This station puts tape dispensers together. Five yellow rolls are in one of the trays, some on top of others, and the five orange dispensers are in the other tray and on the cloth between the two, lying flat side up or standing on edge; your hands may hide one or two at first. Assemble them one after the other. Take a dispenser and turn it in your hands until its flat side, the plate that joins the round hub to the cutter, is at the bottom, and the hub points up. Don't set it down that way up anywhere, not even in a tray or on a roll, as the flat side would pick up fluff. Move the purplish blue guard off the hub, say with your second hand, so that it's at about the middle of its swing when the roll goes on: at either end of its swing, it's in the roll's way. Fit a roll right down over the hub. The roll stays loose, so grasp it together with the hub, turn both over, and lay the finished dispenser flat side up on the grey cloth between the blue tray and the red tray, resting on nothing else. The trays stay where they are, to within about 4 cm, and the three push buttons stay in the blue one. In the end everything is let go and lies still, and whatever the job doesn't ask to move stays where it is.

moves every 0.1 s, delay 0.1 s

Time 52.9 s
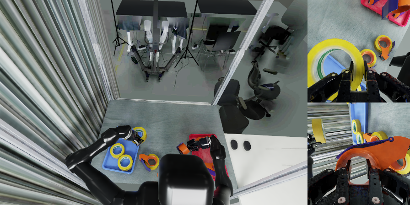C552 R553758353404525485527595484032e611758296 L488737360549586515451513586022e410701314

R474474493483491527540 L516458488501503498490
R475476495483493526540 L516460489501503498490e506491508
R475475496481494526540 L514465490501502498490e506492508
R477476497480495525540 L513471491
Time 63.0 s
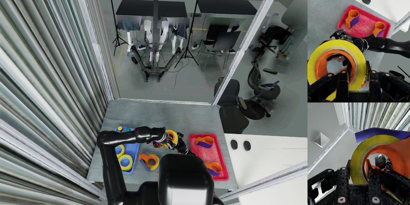C552 R536733370448421534440505420031e588770291 L537732352553584512457514589044e444695338

R500497499 L497490499
R500497499 L488482499
L480476499
L461477501
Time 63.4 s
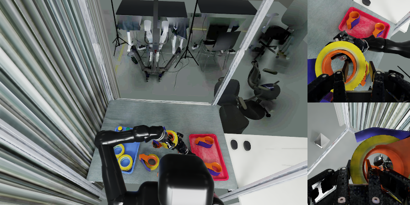C552 R536733370448421533441505420031e589770291 L533725352553584513458514590046e439692336

L447482500
R496503500503500495490 L441499500499495501500
R493507499505500490490 L443514499499492501500
R487514499509501482490 L448535496498488503500e461522467
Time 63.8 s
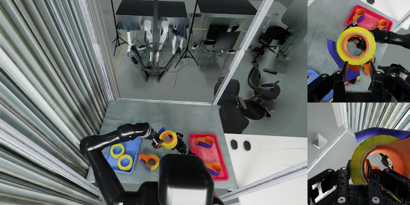C552 R534734369443424531441512420031e590769292 L511722353552584516454513588046e423693326

R482520499514501475490 L452547495498483504500e466525467
R482522499517501472490 L455554491497483503500
R483522499518502472490 L453555491497483503500
R484523499520501474490 L453556491496483504500
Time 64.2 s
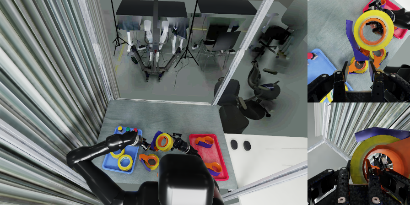C552 R525746368414452517455556430031e597764299 L489744353542586530430510571046e408701311

R486524499521501475490 L454555490496483504500
R488524500523501476490 L454555489497483504500
R489524500524500477490 L454556489496483504500
R490523500524499478490 L455556488496483503500
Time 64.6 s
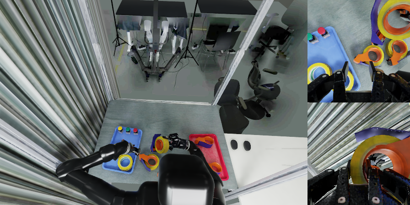C552 R519758368402484507483587454030e600758304 L471765352530588538414507551046e401705299

R491523501525498479490 L454555489496483503500
R492522501527497481490 L453556488496483504500
R494522502527496481490e498493509 L453556488496482504500e497515483
R495523502527496482490e497494508 L455555487496483503500e498517486
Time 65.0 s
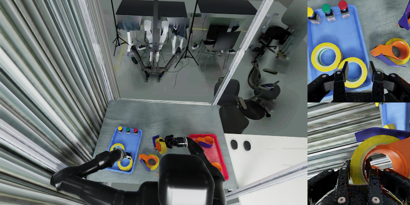C552 R517768368401512502511598486030e601755308 L454783352517589542405504531046e398709292

R494520502527494484490 L457553487496484503500
R495521502527492484490 L469540488496488503500
R497521504528492484490 L481528490497492502500
R498521504528491484490 L492515494498496500500
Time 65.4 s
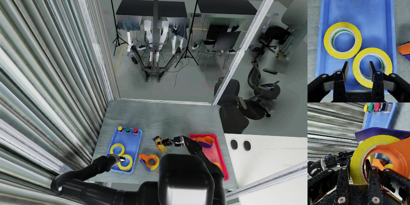C552 R515780369408540501538587532030e601751312 L440799350506590543401500512046e398713289

R498521503527489485490 L498508495
R498520504527488485490 L502503496
R499520504526487484490 L502503496
R499519504525485485490 L502503496
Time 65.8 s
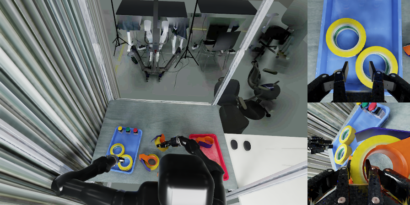C552 R515789370419559504547560565030e599748315 L439799350505590543401500512046e398714289

R500519504525484485490e491496507 L502502496
R501520505524484484490e490496507 L502502497
R500519504522483484490 L501502497
R501520505520484485490 L501502497
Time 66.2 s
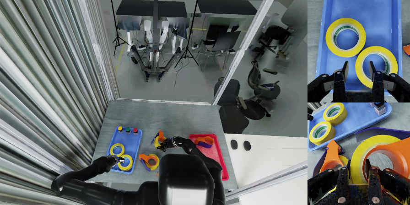C552 R516798371435576509538522590030e596746319 L439799349505590543401500512046e398714289

R501521505518485487490 L501503497
R501526503510491491490 L501503497
R499528502504496496490 L501502497
R500525501 L502502496
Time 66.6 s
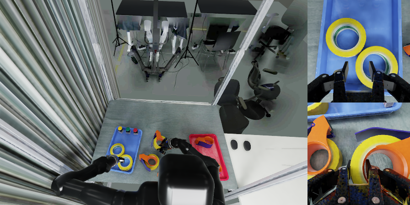C552 R517809373445582513525501597030e592746321 L439799350505590543401500512046e398714289

R500521499 L502502497
R499513500 L502502497
R499507500 L502502497
R499502500e500495504 L502502497
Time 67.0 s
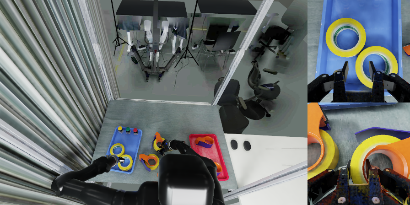C552 R517815373445582513525501597030e589747320 L439799350505590543401500512046e398714289

Re501495504 L502502497
R501499503 L501502497
R501498503 L500502497
R501499503 L500501498
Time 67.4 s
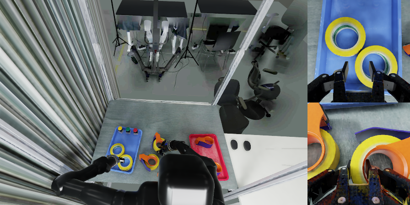C552 R517815372445583513525502597030e589746321 L439800349505591542401501512046e398714289

R500499502
R500499502
R500499502
R500499502
R500499502
R500498501
R499498501
hold
R501500502
R501500502
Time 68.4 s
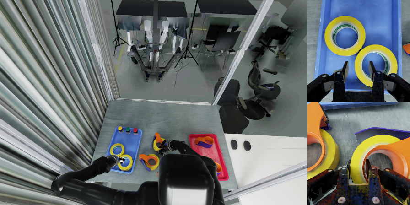C552 R517815372445582513525502597030e589746321 L439800349506591542401501512046e398714289

hold
hold
hold
R500499501501500500518
R500498501501500500518
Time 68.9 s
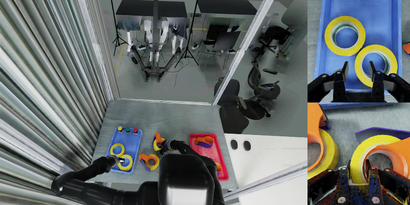C552 R516815372445582513525501597038e589746321 L439800349506591542401501512046e398714289

R500494500500500500515
R502491500
R505481501500502500500
R510473502500504500500
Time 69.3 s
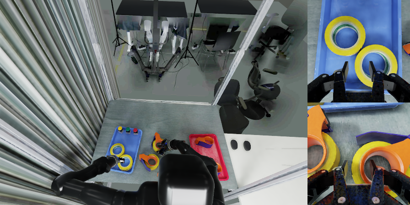C552 R517808372445582514526501596047e595744321 L439800349506591542401501512046e398714289

R528473507499511499500e532488498
R543477510498517499500e540489492
R557481512497521498471
R562484511496524499471
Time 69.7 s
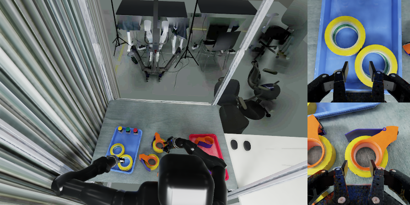C552 R535798376451583526551504586029e608740317 L439800349506591542401501512046e398714289

R565487511496525499482
R565489511496525499500
R565492511496525499500
R566494511496525498500e525498478
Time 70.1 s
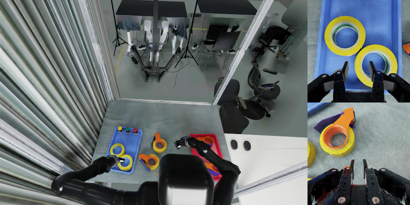C552 R562793381464585537579507561019e621737308 L439800349506591542401501512046e398714289

R566498511496526498500e520500479
R565502511496526499500
R566506510496525499500
R567508510496526498500
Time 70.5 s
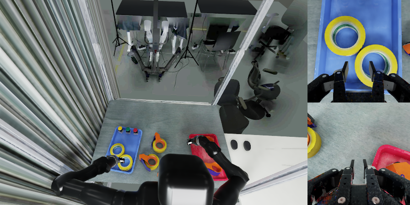C552 R589793385480588544596508527019e627735303 L439800349506591542401501512046e398714289

R567511510496526498500
R565512510496525499500
R563514510496525499500
R560515509496524499500e493508503
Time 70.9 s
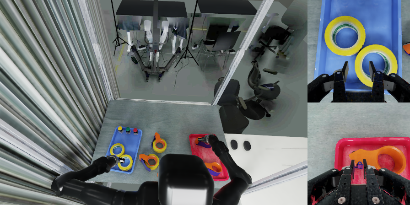C552 R613797388497590544600507494019e628735301 L439800349506591542401501512046e398714289

R542512507497518500500e492508505
R527510503498512500500
R512506501499505500500
R504501500
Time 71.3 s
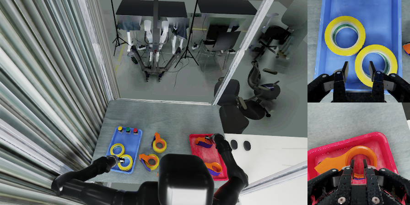C552 R627800390505591541597506476019e626737303 L439800349506591542401501512046e398714289

hold
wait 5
R500511502 L500510500
R500520504 L500519500
R500526507 L501527499
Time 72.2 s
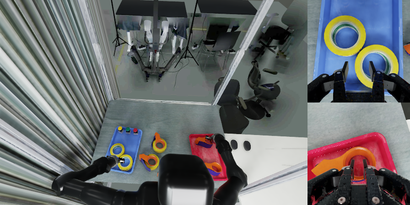C552 R627805392504591542597506476019e623738305 L439805349506591542401501511046e399717290

R500529510 L501530500
R500523509 L501525499
R499515507 L501518499
R500507505500500500540 L501509500500500500460
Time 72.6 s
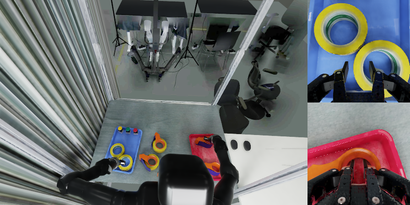C552 R627813395504591541597506476019e617741309 L439813349506591542401501511046e401721291

R499503502500500500540 L500504500500501500460
R500500501500500499540 L500501501500501500467
R500500500500500499540 L500500501500500500479
R500492499500500499540 L500492501500500500479
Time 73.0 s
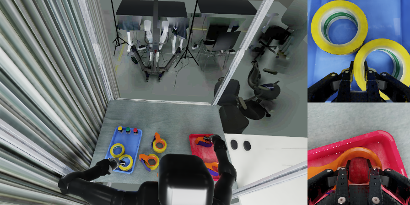C552 R627813395504591541597506476033e617740310 L440814348506591541401501512023e401721291

R501484499500500500540 L500484501500500501479
R503471500500500500540 L499469502
R502462500500501499540 L499459504
R501474503501500499540 L499472506
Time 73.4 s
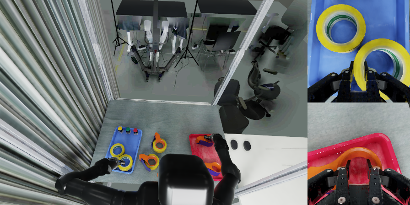C552 R627803394505591540597506476033e620738309 L440804347506591540401501512023e399718290

R501491502501500500540 L499489506
R501500500500500500540 L500498503
R501500500500500500540 L500498503
R501500500500500500540 L500498503
R501500500500500500540 L500498503
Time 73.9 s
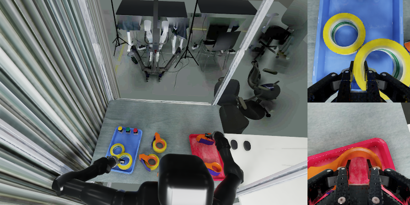C552 R627801395505591541597506476033e622737308 L439802348505591541401500512023e398715289

R501500500500501500540 L500498503
R501500500500501500540 L500498503
R501500500500500500540 L500498502
R500500500500500500540
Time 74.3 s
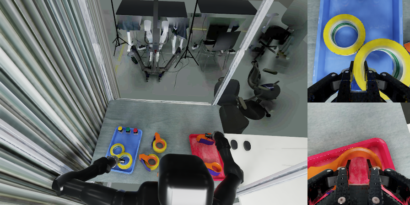C552 R627801395505591541597506476033e622736308 L439802348506591541401500512023e398715289

R501500500500500500540
R501500500500500500540
R491496497499499505540 L503494502500502499490
R482491493498498510540 L507489503500503499490
R466482488497496520540 L511481506501506499490
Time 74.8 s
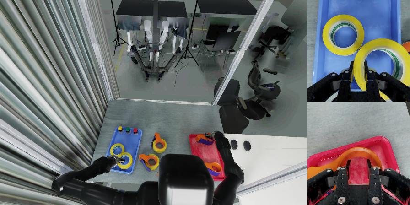C552 R622799394497592540597513478033e623736307 L441800348507591541401501514023e398714289

R454476482495494528540 L514476507501508498490
R450471480495494530540 L517470509502509498490
R449470479494494530540 L520466509502510498490
R449469477492494531540 L522463510502512498490
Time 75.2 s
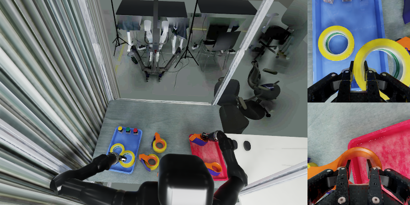C552 R600787386453583531583553484033e626737303 L448789350515591539404504527023e398710290

R451468477492495531540 L522461511502512498490
R451468477491496531540 L522461511502512498490
R452469476489496531540e490520494 L523461511502512497490
R454469476488497531540e488522493 L523461511502512497490
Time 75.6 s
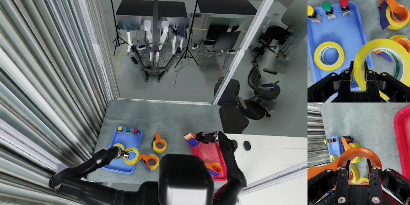C552 R579773377418554518551584480033e624742300 L457773353525590536410507544023e398706292

R455468477488498532540 L524461511502512498490
R459469476487497530540 L525461511502512498490
R461470476486497530540 L525461511502512497490
R463471478485499530540 L523462511501512497490e507502517
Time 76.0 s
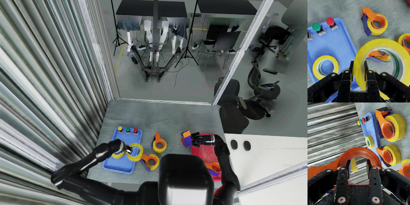C552 R558756367401507509503593463034e617753296 L468756357535588531421510561023e400705298

R464474479484499529540 L523462511501512497490e508503519
R467475479483499529540 L525463510501512497490
R469476481482499528540 L524462510502512497490
R470478482480499528540 L524461511502512497490
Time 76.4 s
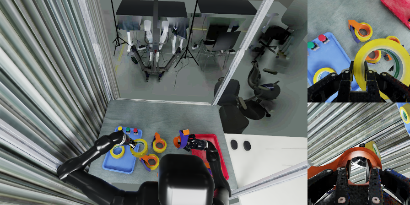C552 R546746361405471510470578445034e606764289 L477742359543587525432512573023e404704305

R472479483480500528540 L524462511502512497490
R474483484479500527540 L524462510502511497490
R475485485478499526540 L523463509501511497490
R476486486478499524540e462515466 L521468509501510498490
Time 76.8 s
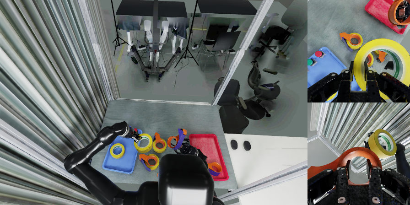C552 R535737356423440524446540426034e588774279 L486728362549585517446514583023e410701314

R477488487478500524540e467510465 L518472508501508498490
R481494489484499516540 L514478505501507498490
R487497491489498511540 L511483504501505498490
R495498496495499506540 L506492502
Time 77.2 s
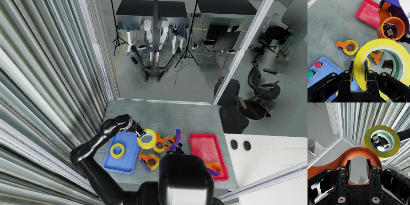C552 R528733352441429539440506420034e577777269 L492718364553584513455515588023e415698320

R497500498498500502540e505500498 L502497501e501494501
R499499500500500500540e508500501 Le500495499
R498500498500499499540
R498500499500500499540
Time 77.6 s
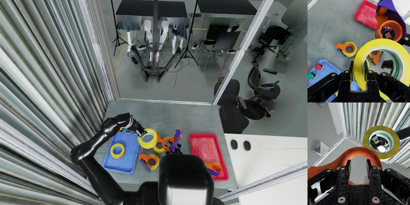C552 R528733352442429540440504420034e576777267 L493718364553584513456514589023e415697321

R499500499500500500540
R499500500500500500540
R499500500500500500540
R499500500500500500540 L512498502503499501490
R499500500500500500540 L524495504505499502490
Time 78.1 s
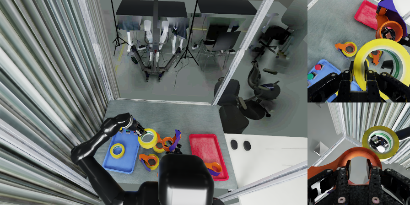C552 R528733352442429540439504421034e576777267 L494718365553584515454513588023e418696323

R499500500500500500540 L544491504509500503490
R500500500500500500540 L557488506512499504490
R500500500500500500540 L552494502510501504490
R500500500500500500540 L540501501507502503490
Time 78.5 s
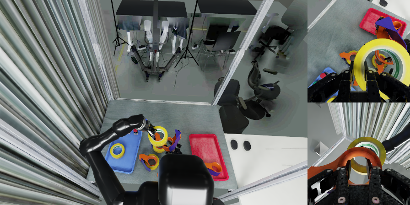C552 R528733352442429540439504421034e576777267 L513714367549583528452499588023e427693330

R500500500500500500540 L521508500503501501490
R500500500500500500540 L509510498
R500500500500500500540 L507508494e502497501
R500500500500500500540 L510504489e504494502
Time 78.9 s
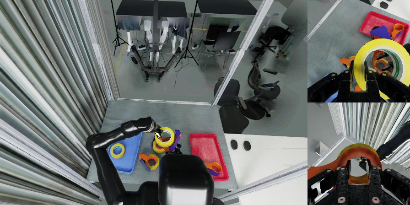C552 R528733352442429540439504421034e576777267 L519717366548582529452497588023e433692333

R500500500500500500540 L511499487
R500500500500500500540 L511500487
R500500500500500500540 L511502486
R500500500500500500540 L510503486
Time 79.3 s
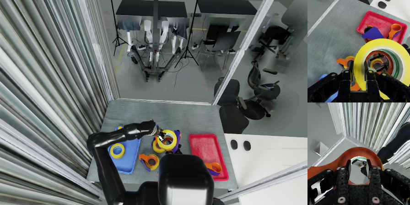C552 R528733352442429540439504421034e576777267 L523717361548582530452497588023e434691334

R500500500500500500540 L506504492
R500500500500500500540 L502504499
R500500500500500500540 L499505504
R500500500500500500540 L497505507
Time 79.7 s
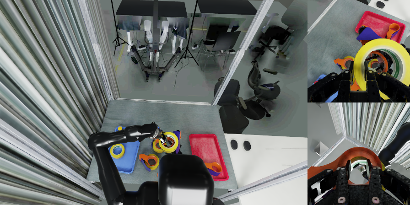C552 R528733352442429540439504421034e576777267 L524719359548582530453496588023e435691334

R500500500500500500540 L496505508
R500500500500500500540 L495504509
R500500500500500500540 L497506506498500499490
R500500500500500500540 L500507503497500498490
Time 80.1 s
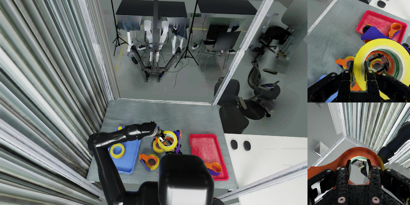C552 R528733352442429540439504421034e576777267 L523720362549582529453497588023e434693334

R500500499500499500540 L500509502494501497490
R500500499500499500540 L500510502492501496490
R500500500500500500540 L501511502492501495490
R500500500500500500540 L502512501492501495490
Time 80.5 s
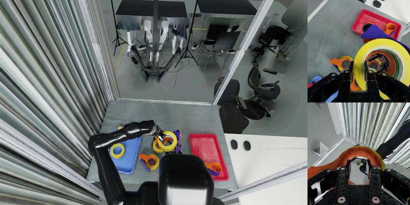C552 R528733352442429540440504420034e576777267 L523724363554582518456510589023e434697334

R500500500500500500540 L502512500493500496490
R500500500500500500540 L503510499495500497490
R500500500500500500540 L502506499498501498490
R500500500500500500540 L501502499
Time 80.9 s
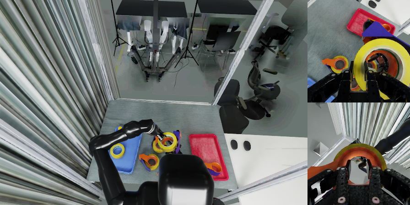C552 R528733352442429540440504420034e576777267 L524728362557581513456516589023e434700334

R500500500500500500540
R500500500500500500540
R500500500500500500540
R500500500500500500540 L501501500500500500526
R500500500500500500540 L501502500500500500526
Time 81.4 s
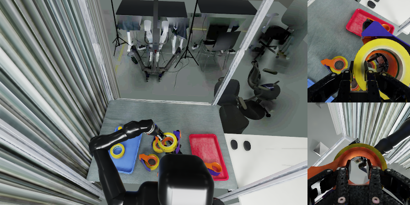C552 R528733352442429540440504420034e577777267 L524728362557581513457516589026e434701334

R500500500500500500540e516499505 L504510499499499499520
R500499500501500500540e519498506 L506518497499498499500
R499499498501499499540 L506523495499499499500
R500499499500499500540 L506522495499499499500
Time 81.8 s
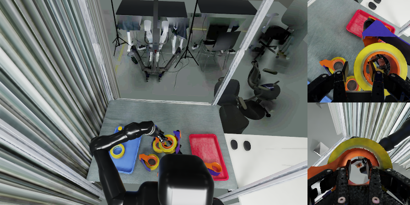C552 R528734352442429540440504420034e581777268 L526733362559580515455517587046e434704334

R500499500500500500540 L504514496498499500460
R500499500500500500540e512498505 L502505497499501501460
R500499499501500500540e515498506 L500501499500500501467
R499499499501499500540 L499501500500500500469
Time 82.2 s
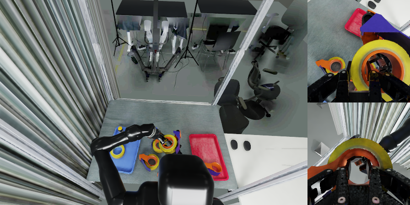C552 R528734352442429541439504421034e583777269 L527735361559580514455518587032e434706334

R499498499500499500540 L499501500500500500469
R499498499500500500540 L499500500500500500470
R500499499501500500496
Re508498504
